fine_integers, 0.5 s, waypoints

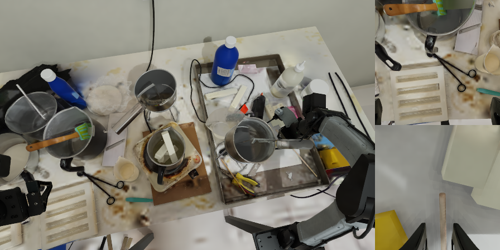R 356 -429 21, 15 7 -99, 36 -93 -1, 24. L 278 355 310, 46 -1 -89, -1 -100 1, 97. Camera 180 4 794, 35 -8 -93, -20 -98 1
35574,-42858,2069,-30379,-5644,-2512,2383,27751,35477,30955,30384,-48,7479,9749

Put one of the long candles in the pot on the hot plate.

37477,-42143,6606,-30530,-3328,-3071,2428,27758,35482,30956,30384,-46,7484,9820
